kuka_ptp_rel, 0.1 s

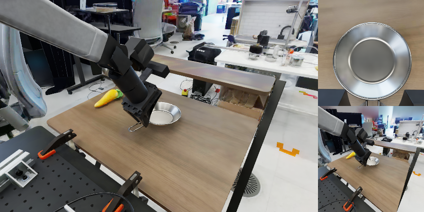R joints 0 129 94 -24 2 4, 506 -2 51, 50 -3 -86, -7 -100 -1, 20. Camera 192 -316 394, 66 52 -54, 61 -79 -1

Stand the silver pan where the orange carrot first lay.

PTP_REL {A1 -1.83, A2 -0.99, A3 -1.58, A4 0.57, A5 -1.21, A6 -1.67}
GRIP(5.9)
